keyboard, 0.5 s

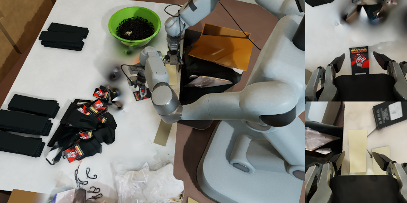R 127 1150 895, 0 98 -20, -100 0 -2, 83. L -72 1159 738, -19 98 -7, -32 0 95, 82. Camera 1192, 1 86 51, 100 -1 0

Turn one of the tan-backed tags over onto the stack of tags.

R> x1 L> d7 r57 s12 i11 e7 x1
